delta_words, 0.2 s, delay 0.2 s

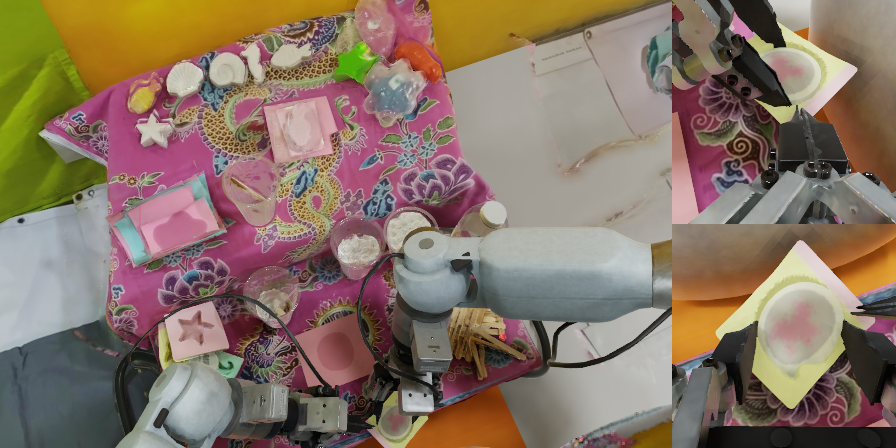R 89 1042 139, -10 87 -49, -99 -12 0, 52. L 50 1035 128, 77 63 -2, -4 1 -100, 0. Camera 1062, 0 91 40, 100 0 0

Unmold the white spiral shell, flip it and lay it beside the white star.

R right 2 up 8 away 1 tipaway 0 close 9 L left 4 down 5 near 2 tipnear 1 tipleft 1
